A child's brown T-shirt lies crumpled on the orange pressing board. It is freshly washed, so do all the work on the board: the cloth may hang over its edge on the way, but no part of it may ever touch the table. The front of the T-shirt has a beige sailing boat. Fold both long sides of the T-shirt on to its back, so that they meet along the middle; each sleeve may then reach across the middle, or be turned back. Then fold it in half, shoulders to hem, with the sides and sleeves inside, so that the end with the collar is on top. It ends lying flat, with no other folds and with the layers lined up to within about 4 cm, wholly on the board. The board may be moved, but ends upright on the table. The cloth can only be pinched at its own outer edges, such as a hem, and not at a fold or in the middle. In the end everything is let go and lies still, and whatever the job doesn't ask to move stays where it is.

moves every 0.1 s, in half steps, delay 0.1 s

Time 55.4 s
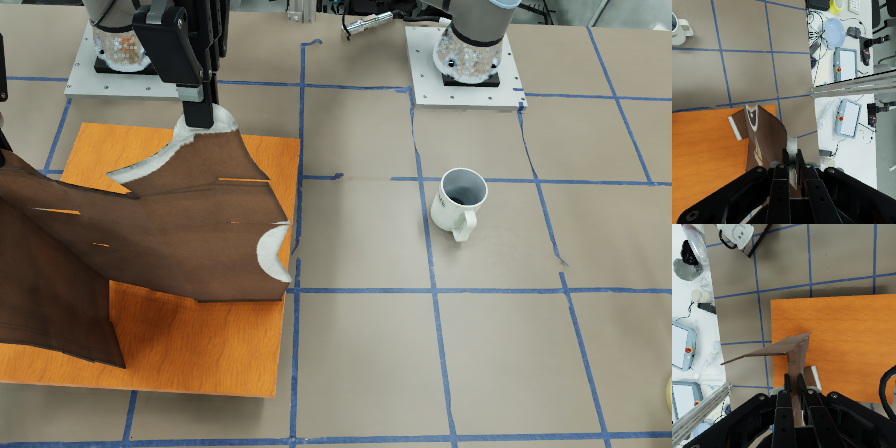C561 R428600322499598480504520598011 L478583321502591458490458410011

R484518541 L484520544503498500490
R484518541 L484518544
R485516542497498500490 L484516544
R485516542 L485516545503498500490
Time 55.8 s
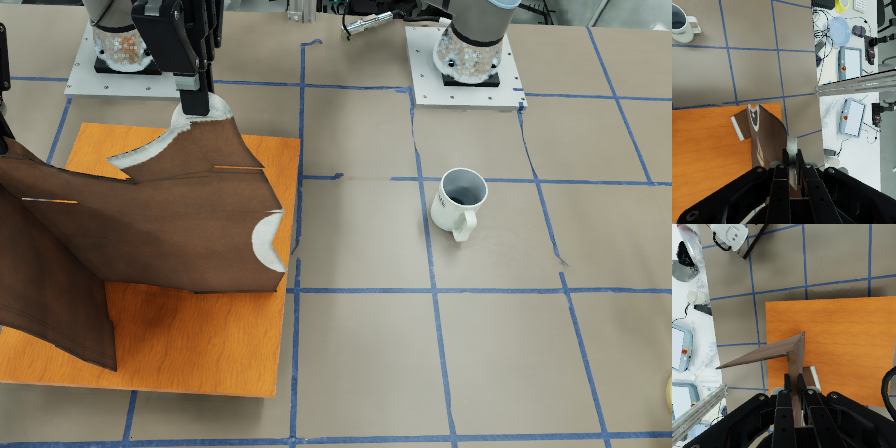C561 R427602326499598480504520598011 L477585325502591459490459409011

R484514544 L485514545
R484514544 L483514547
R484514544 L483514547503498500490
R482514542 L483514547
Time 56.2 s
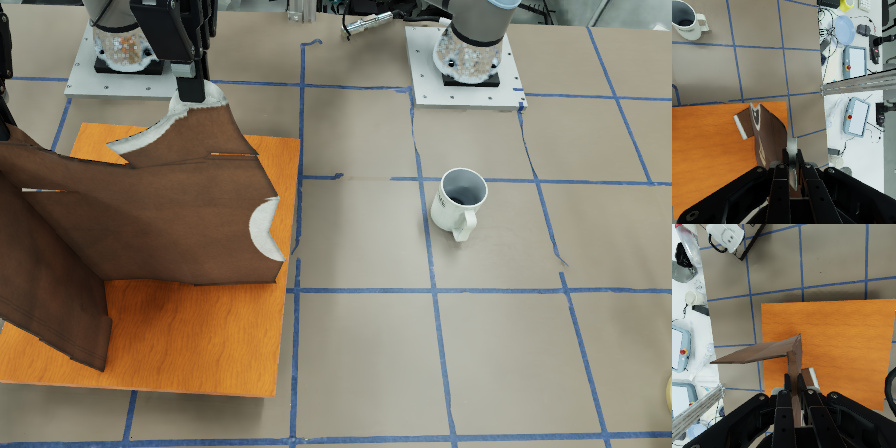C561 R425603332500598479503521598011 L475587331502592460491460409011

R484516541 L485514545
R485516542 L486514547503498500490
R487516541498500501490 L486514547
R487516541 L486514547
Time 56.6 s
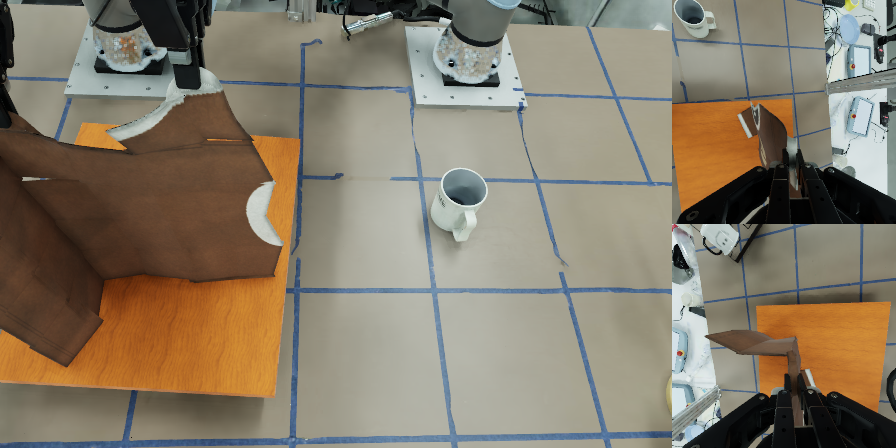C561 R423605337500598478503522598011 L473588336503592461491461408011

R487516541 L486514547503498500490
R485516542497500500490 L486514547
R485516542 L486514547503498500490
R487516541 L488516546
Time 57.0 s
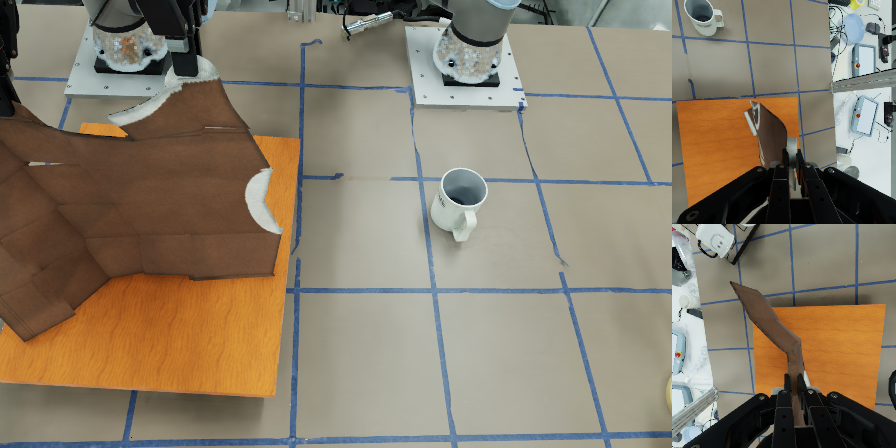C561 R421607342499597477503523597011 L471590342503592462492462408011

R488516540497500500490 L488516546503498500490
R491516540 L489518547
R491518540496500501490 L489518547503496500490
R491518540 L491518546
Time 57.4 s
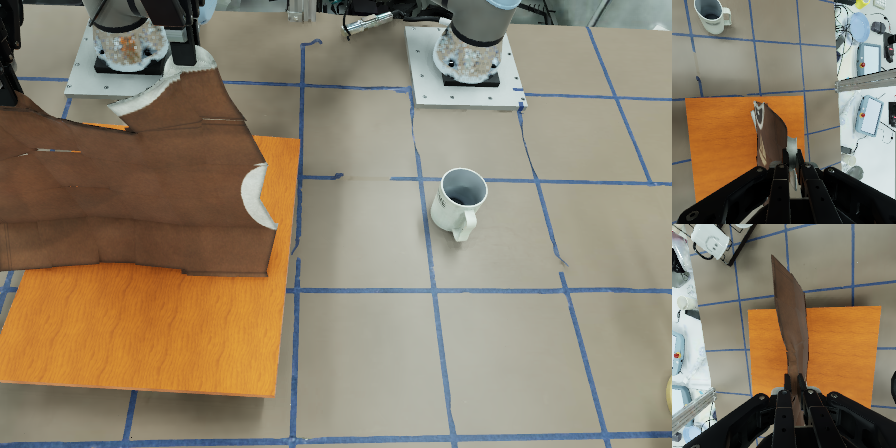C561 R420608347499597476504524597011 L470592347503593463493463407011

R491518540 L492518547
R493518539496500501490 L491518546503498500490
R493520539 L492518547
R494520538494500499490 L493520546
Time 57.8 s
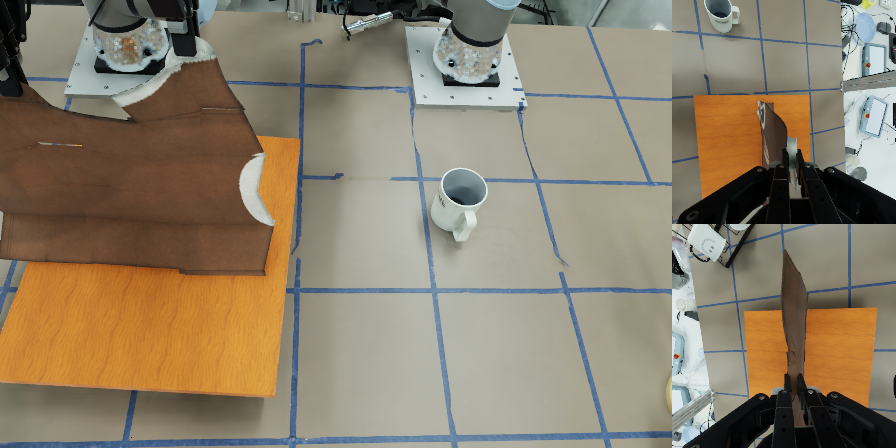C561 R419610351499597475504525597011 L469594353503593464494464407011

R494522538 L493520546503498500490
R494522538 L493522546
R494522538496498501490 L493522546
R496522537 L494522543
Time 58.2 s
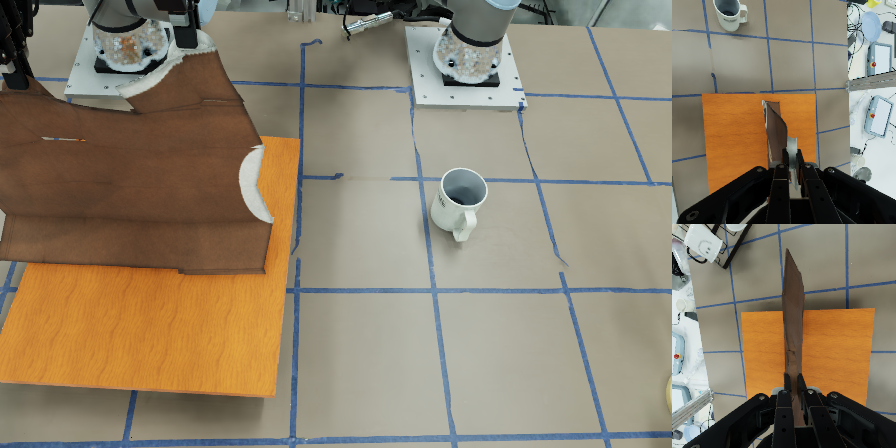C561 R418612356499596473504527596011 L468596358503594465494465406011

R496520534496498501490 L495520542502498499490
R497518528 L496516534
R497516525 L497516531
R497516522 L497516528500498500490
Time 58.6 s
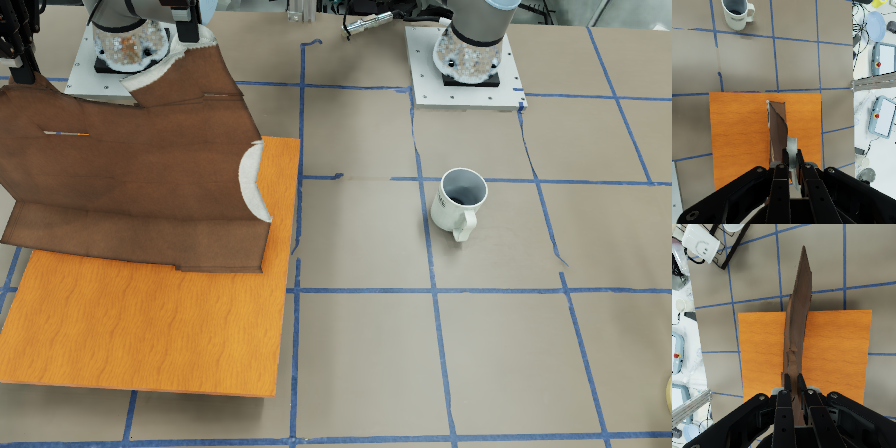C561 R418614360499596471503529596011 L467599363504594465495466406011

R499516521497500500490 L498516527
R499516521 L498514527
R499514518 L499514524
R499514518 L497512522
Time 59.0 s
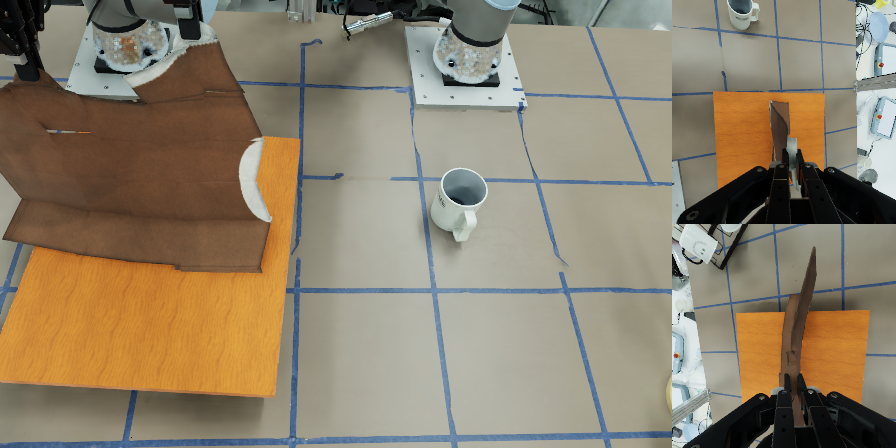C561 R417616363499595470503530595011 L467600366504594465495466406011

R500512516 L499512521
R498512514497500500490 L499512518500498500490
R500510513 L498510517
R499510511 L500510516
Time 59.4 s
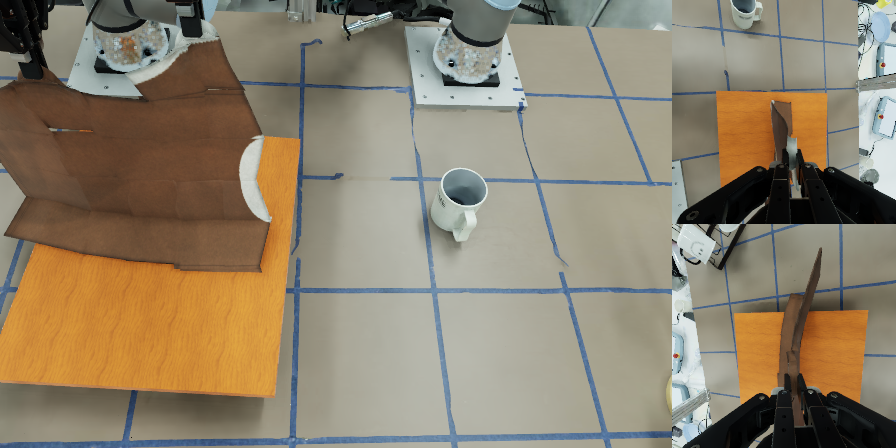C561 R417617365499595470503530595011 L466602369504594465496466406011

R499510511 L498508514
R500510510 L500508513
R499508508 L499506511
R501508507 L500506510
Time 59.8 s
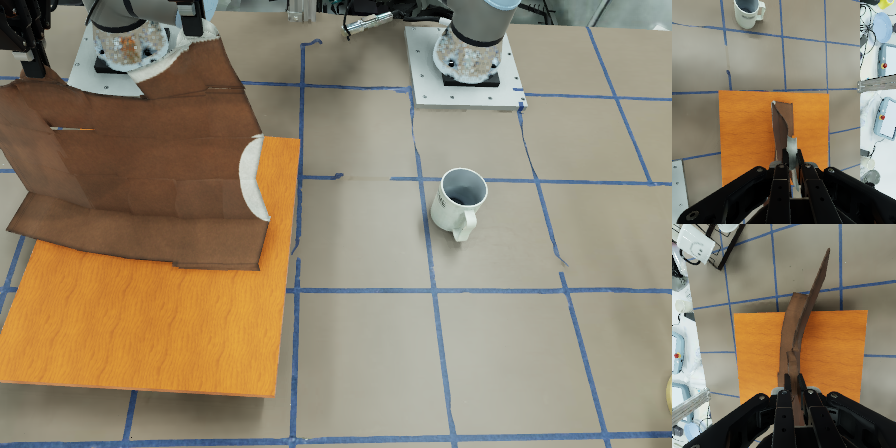C561 R417618366499595469503531595011 L466603370504594466496466406011

R501506507 L500506510
R501506507 L499506508
R499506506 L499504508
R499508506 L499504508
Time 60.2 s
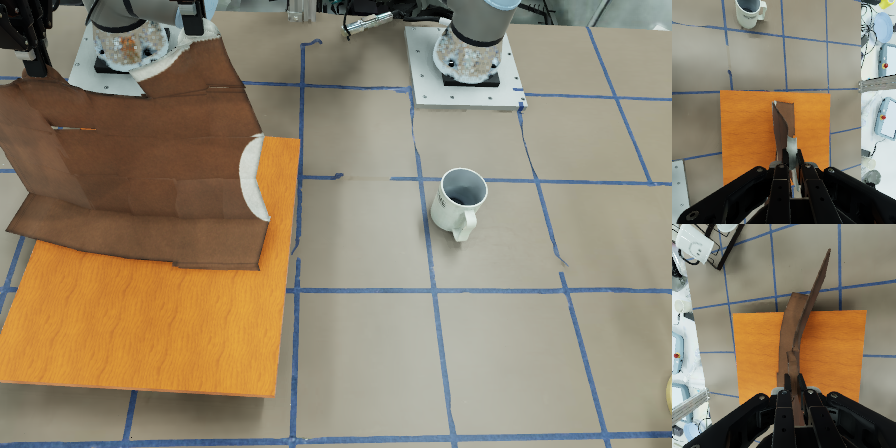C561 R417618367499595469503531595011 L466603371504594466496466406011

R499508506498500501490 L499504508
R499508506 L501504507
R499506506 L501506507
R501506507 L501506507
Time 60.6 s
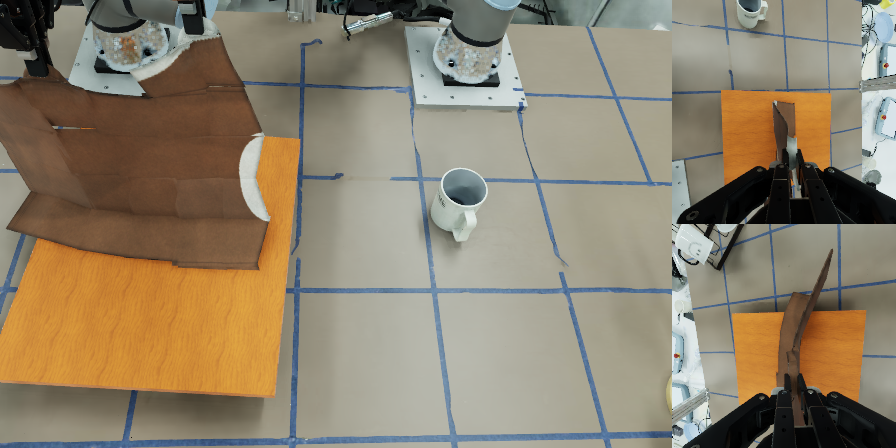C561 R417619367499595468503532595011 L466604372504594466496466406011

R499506508 L499506508
R499506506 L501504507
R498506504 L501504507
R500504503 L501502504
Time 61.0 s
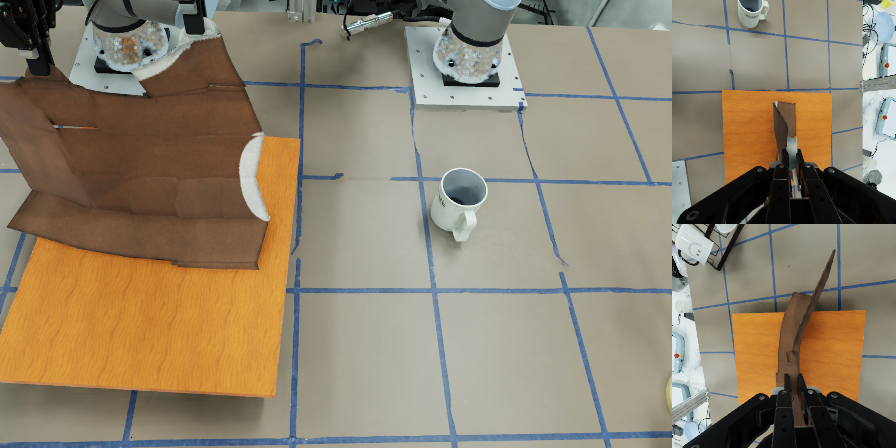C561 R417619368499595468503532595011 L466604373504594466496466406011

R498504501
hold
hold
hold
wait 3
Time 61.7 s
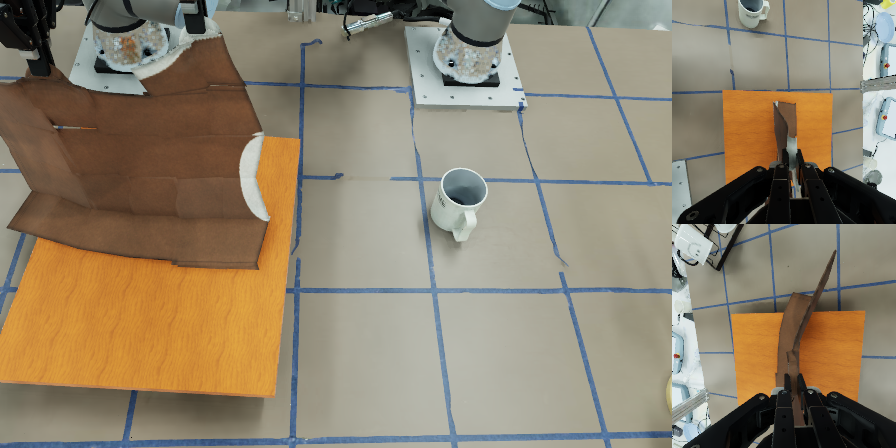C561 R417619368499595468503532595011 L466605373504594465496466406011

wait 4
R504500492 L503498488
R506498482502500499490 L505498478501500502490
R510498474504500499490 L508496465
R511494468 L509496457504502502490
R511494466504500499490 L509496454
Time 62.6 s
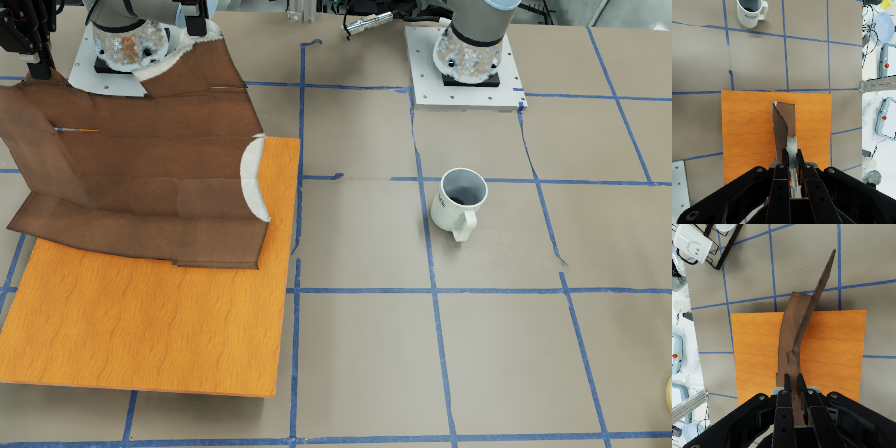C561 R418620366499595469503531595011 L467604371504594466496466406011

R513496464507500499490 L510496451506502501490
R513496464507500499490 L513496452
R511496468507500499490 L510496458
R512496467 L510498458504502499490
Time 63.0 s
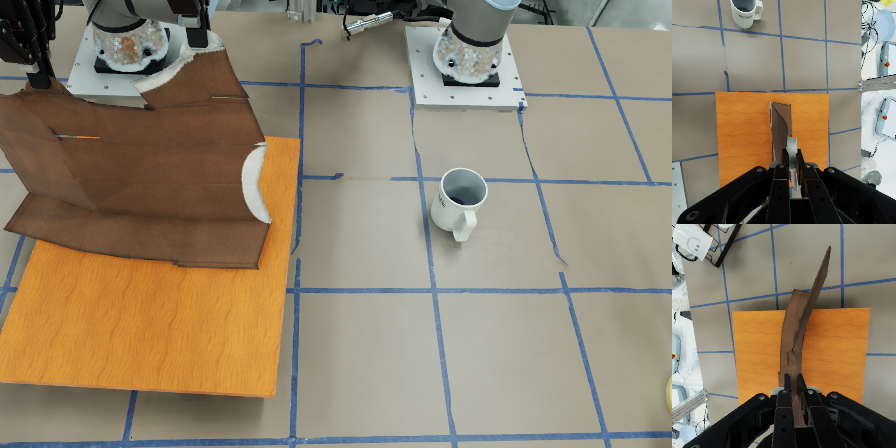C561 R419619363499596471503529596011 L468604366503594467496467406011

R513496469 L512498457
R514496466506500501490 L514498456504504499490
R515496465 L515498455504504499490
R517498463507500499490 L517498453504504499490
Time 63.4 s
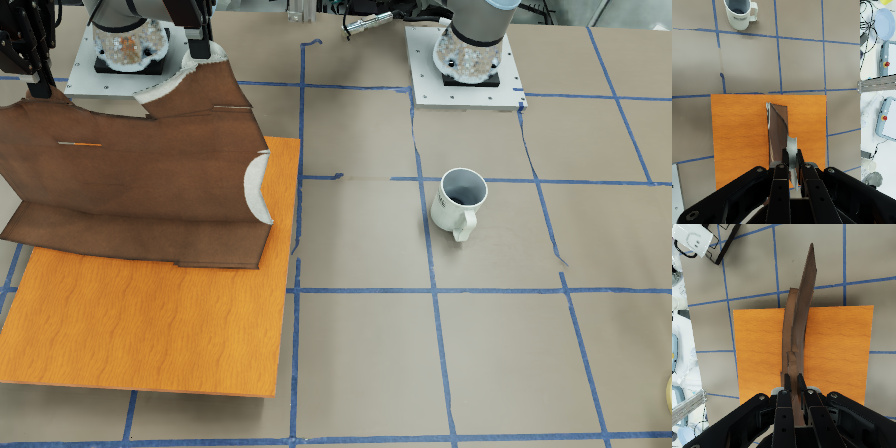C561 R420619359499596473503527596011 L470603361503595468495469405011

R517498463507500499490 L515500452504502499490
R517498463507500499490 L515500452504502499490
R515498468 L513500459
R518498468 L516500459504502499490
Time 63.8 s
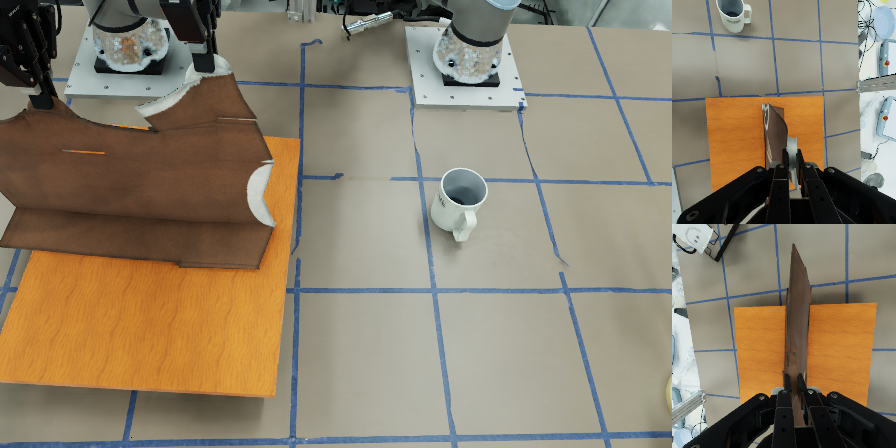C561 R422619354499597476503524597011 L472603356503595470494470405011

R521500468504500499490 L517502461
R522500467504500499490 L522504460506502501490
R524500466506500501490 L523504459506502501490
R525500464506500501490 L525504457506502501490
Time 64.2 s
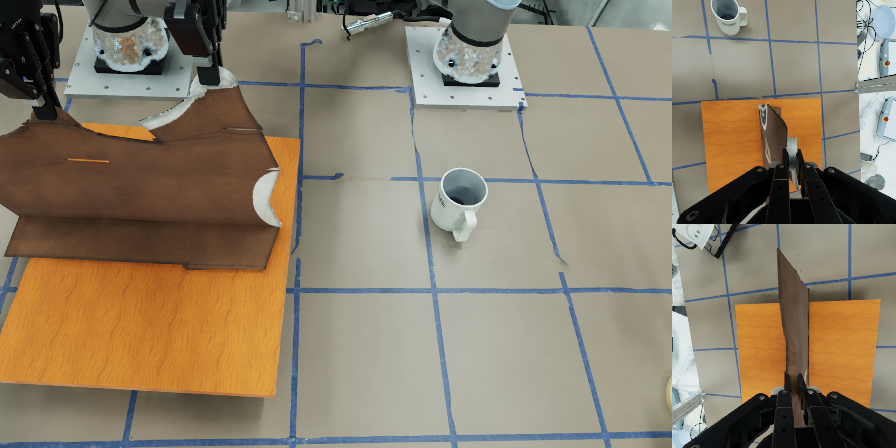C561 R424619351499597478503522597011 L474603351503596471493472404011

R525500464506500501490 L525504457506502501490
R525502464506502501490 L523504459
R523502468 L521504463504502499490
R524502473504500499490 L523504468
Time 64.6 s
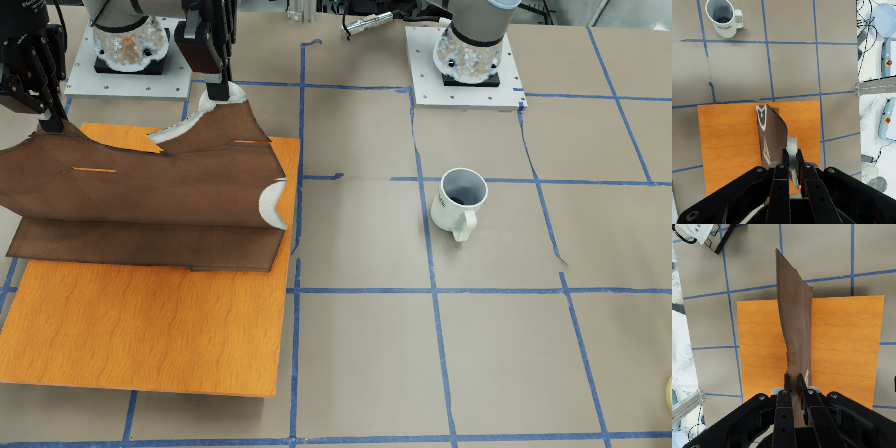C561 R427619346499598480503520598011 L477603346503596473492474404011

R525500480 L523504474
R526500484 L525504480
R526500487 L525504483
R525500490 L524504486
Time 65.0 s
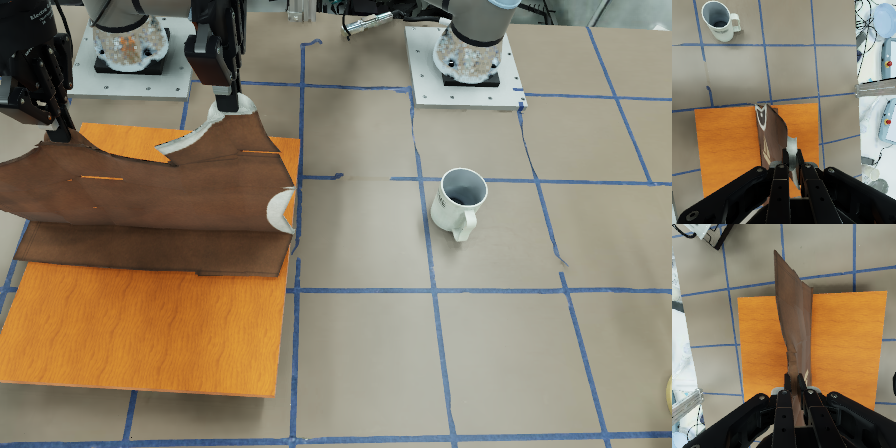C561 R430619344499598481503519598011 L479603343503597474492474404011

R524498491 L523502487501502502490
R522498493 L521500491
R519498492 L518500491
R519498492 L517500492
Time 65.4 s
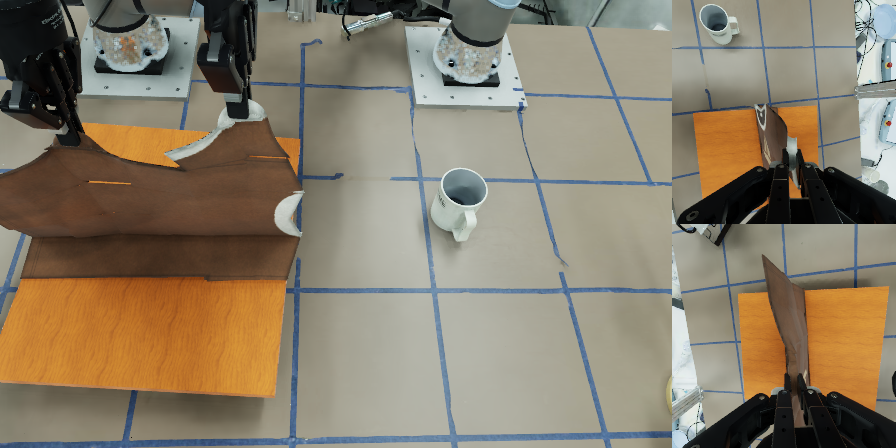C561 R433619342500598482503518598011 L482603341503597475491475404011

R518500493 L515500493
R515500493 L515500493
R513500494 L513500494
R512498496 L512500496
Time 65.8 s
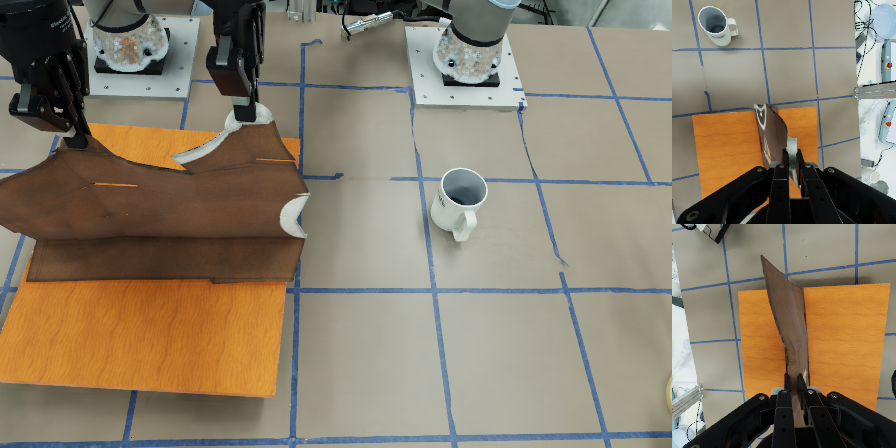C561 R435620342500598482503518598011 L484603340503597475491475404011

R512498496502500499490 L511500494
R509498495 L509500495
R509498495 L509500495
R510498497 L509500495
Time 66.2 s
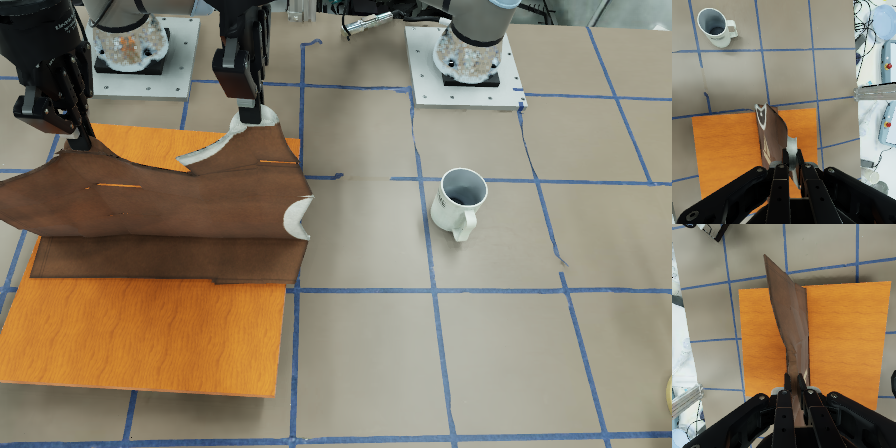C561 R436619341500598482503518598011 L485603340503597475491475404011

R510498497 L509500495
R510500497 L508500497
R510500497 L508502497
R510500497 L508502497
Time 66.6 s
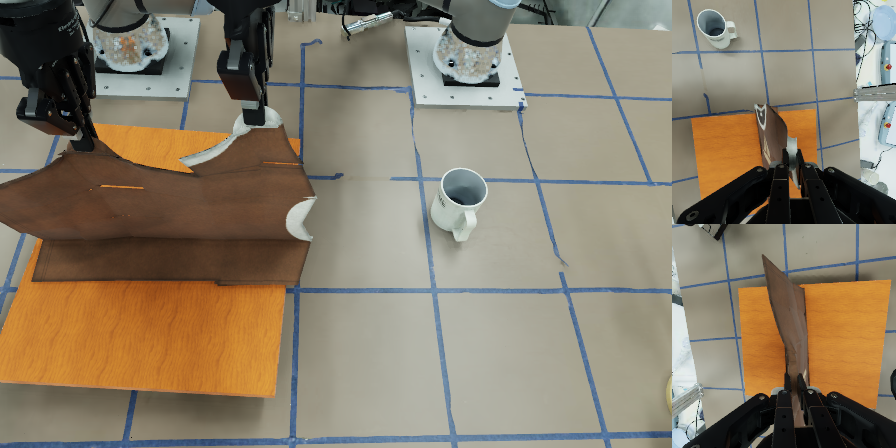C561 R437619341500598482503518598011 L486603339503597475491475404011

R510498497 L508502497502500499490
R509498495 L508500497
R508498497 L508500497
R506498498 L506500498
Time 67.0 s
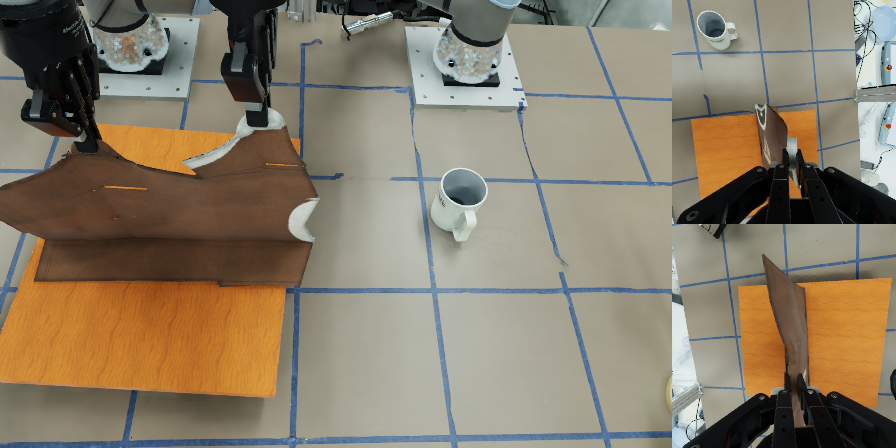C561 R438619341500598482503518598011 L487604339503597475491475404011

R504498499 L505500496
L503500498
hold
hold
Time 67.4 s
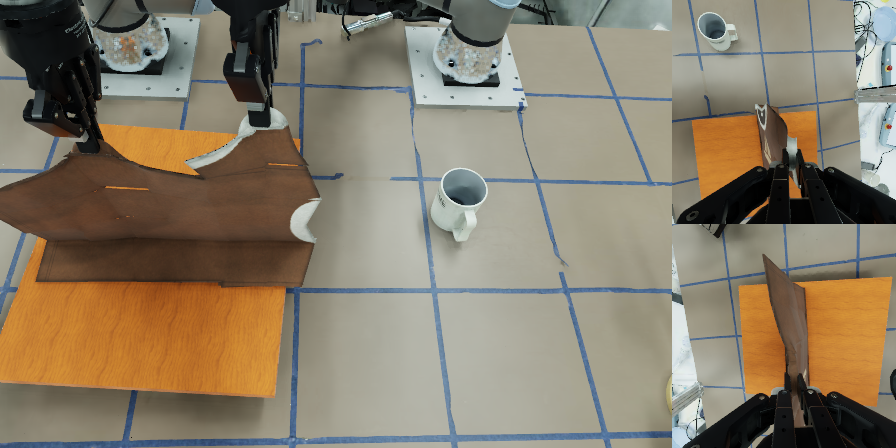C561 R439619340500598482503518598011 L488604339503597475491475403011

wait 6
R497504510501500502490 L499504511501500502490
R497506518503498500490 L496506524503498500490
R495510529 L495508535506496501490
R496510537504496502490 L495508545506494501490
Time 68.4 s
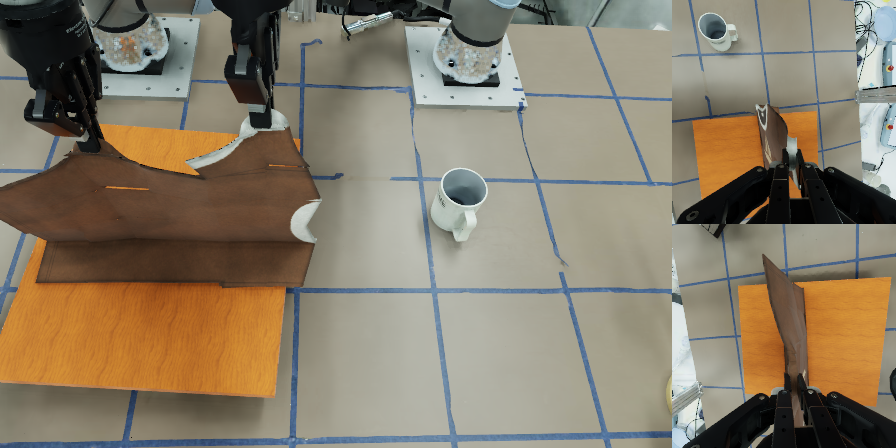C561 R439620341500599483503517598011 L488604339503597476491476403011

R496512539504496502490 L494508551506494501490
R495512542506496501490 L496508552506492501490
R495512542506496501490 L496508552507492499490
R495510535 L496506544504494499490
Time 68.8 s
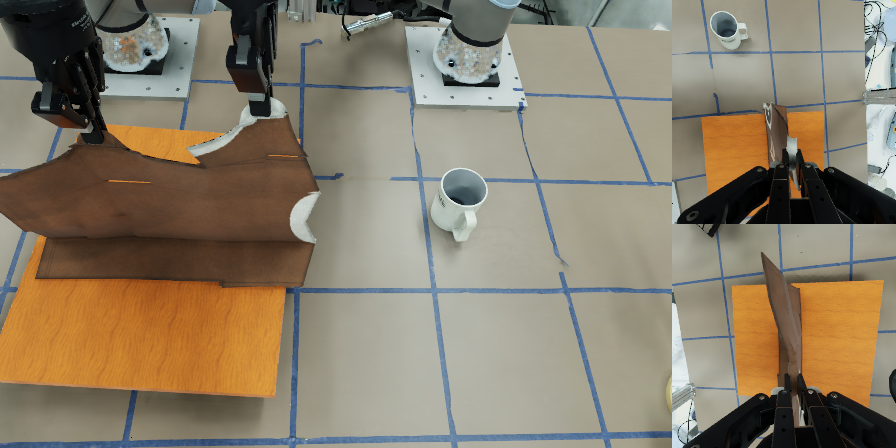C561 R438621345500599485502515599011 L487605345504598478494478403011

R495512535503496500490 L495508542504494499490
R495512535503496500490 L494510543506494501490
R496516537503496500490 L495512545506494501490
R496516539504496499490 L495514548506494501490
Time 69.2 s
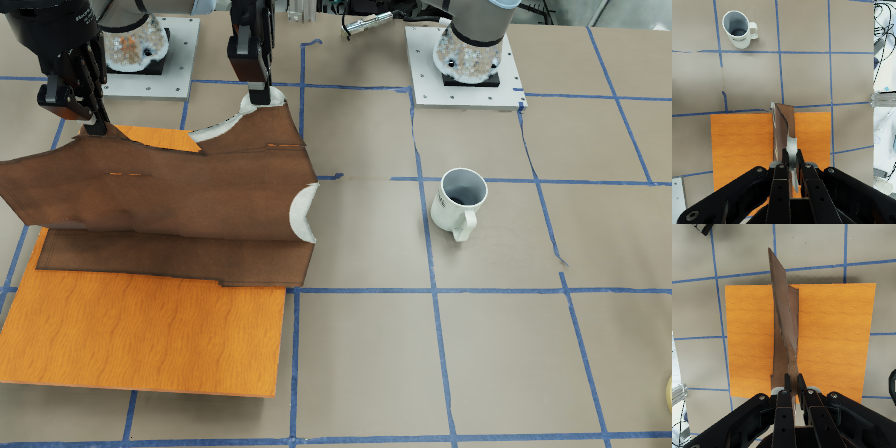C561 R437622350500599486500514599011 L487606350504598481496481402011

R497518541504496499490 L494516551507494499490
R495518542506496501490 L494516551507494499490
R495518542506496501490 L494516551507494499490
R496516534 L497512541504496499490
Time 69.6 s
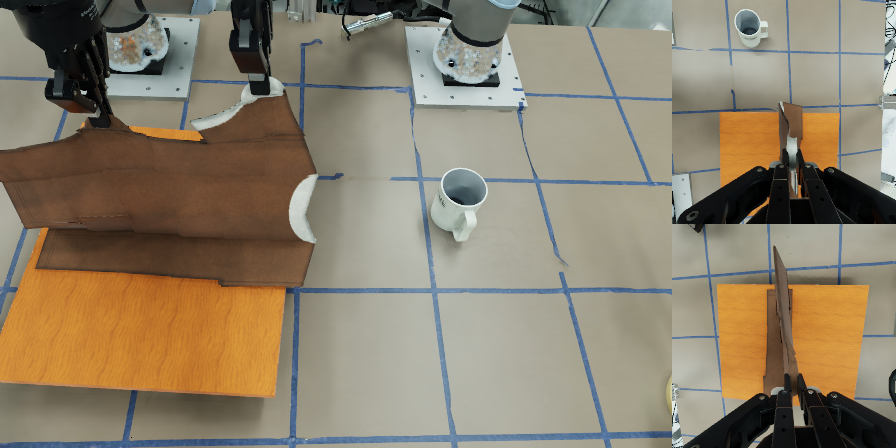C561 R437624354500599488499512599011 L486608355505598483499483401011

R495518532 L496516539504496499490
R497522531 L496520537
R495526532503498500490 L496526539506498501490
R496528534 L496528539
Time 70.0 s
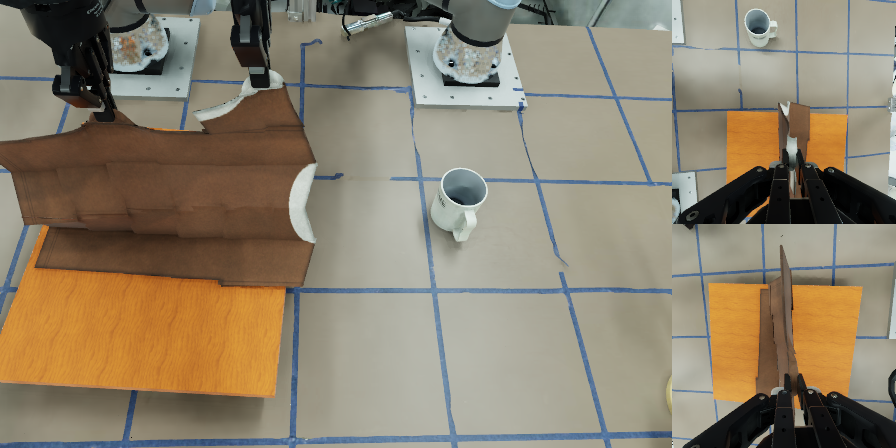C561 R436627358500599490498510599011 L486610360506599485500485401011

R495530535504500499490 L496530539
R495530535 L496530539504498502490
R495532535 L496532539506498501490
R497526528 L496526534
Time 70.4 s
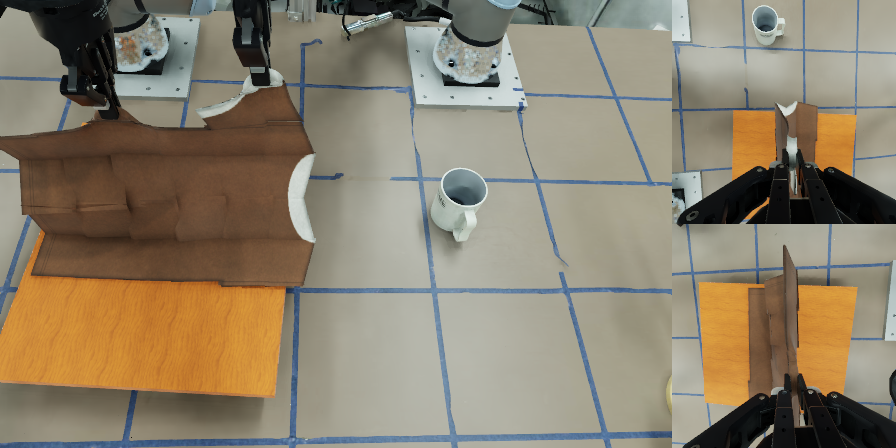C561 R436630362500600491497509600011 L485614364506599487501487401011

R497526528503500500490 L496526534
R497528528 L496528534504498502490
R498530530 L495530535
R497532531503500500490 L496532537504498502490
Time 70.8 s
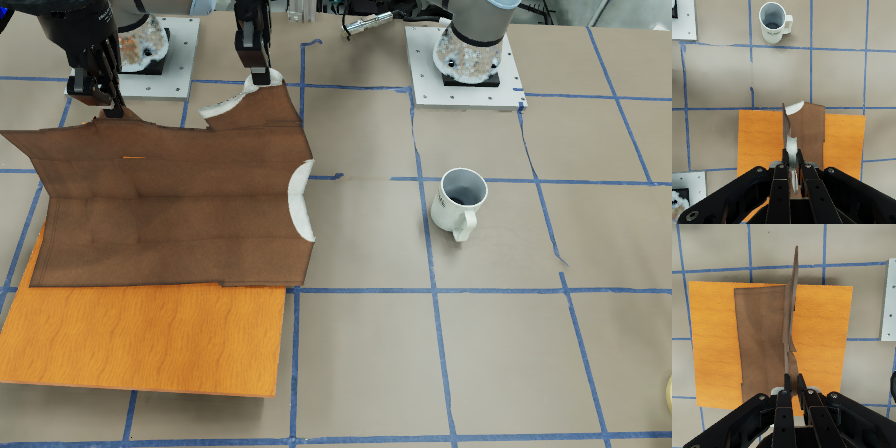C561 R435633366500600492497508600011 L485617368506599490502489401011

R497534531 L496532537506498501490
R496534534504500499490 L497534538
R496534534 L497534538506498501490
R497528528 L497528531
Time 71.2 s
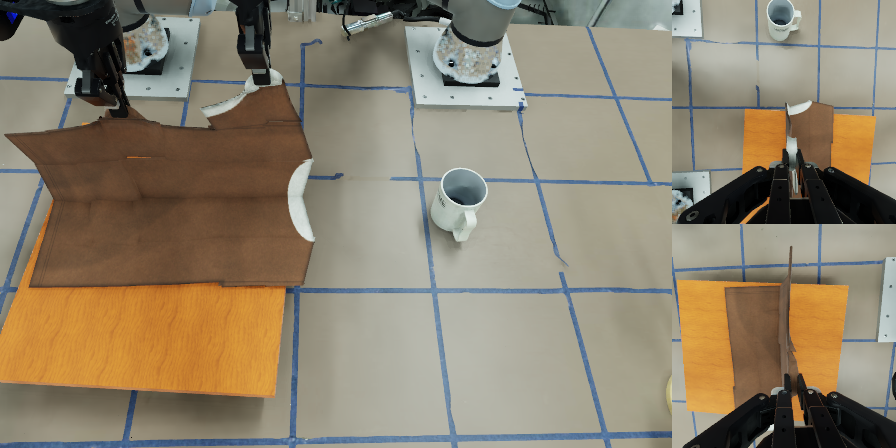C561 R435637370500600494498506600011 L484621372505600492502491400011

R498530527503500500490 L497528531
R499532524 L498530530503498500490
R500534526503500500490 L498534530504498499490
R498536527 L498536532
